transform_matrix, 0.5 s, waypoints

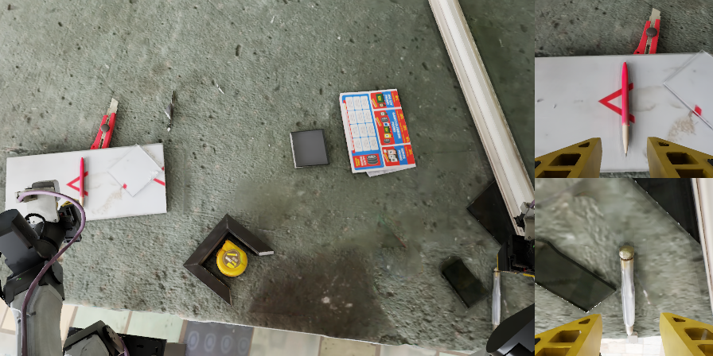R 264 -491 91, -15 1 -99, -7 -100 0, 37. L 276 448 113, 78 17 -60, 21 -98 0, 29. Camera 59 -7 1053, 33 4 -94, 13 -99 0
right matrix: 0.987 -0.067 -0.148 0.264 -0.066 -0.998 0.013 -0.491 -0.148 -0.003 -0.989 0.091; gripper: 0.037
left matrix: 0.582 0.214 0.784 0.276 0.128 -0.977 0.172 0.448 0.803 0.000 -0.596 0.113; gripper: 0.029

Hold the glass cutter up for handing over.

right matrix: 0.987 -0.067 -0.143 0.265 -0.066 -0.998 0.012 -0.489 -0.143 -0.002 -0.990 0.070; gripper: 0.036
left matrix: 0.582 0.215 0.785 0.276 0.128 -0.977 0.173 0.448 0.803 0.000 -0.596 0.114; gripper: 0.030
